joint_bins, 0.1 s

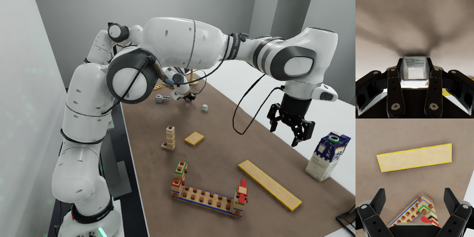R joints -4 22 -9 -79 3 100 -15, 660 -525 237, -1 0 -100, 7 -100 0, 87. L joints 11 33 -44 -112 81 114 52, 637 284 19, 43 56 -71, -79 61 0, 41. Camera 146 -903 647, 28 80 -53, 95 -33 0

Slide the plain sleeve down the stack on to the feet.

130 123 128 123 127 128 130 255 130 123 125 127 123 128 132 2
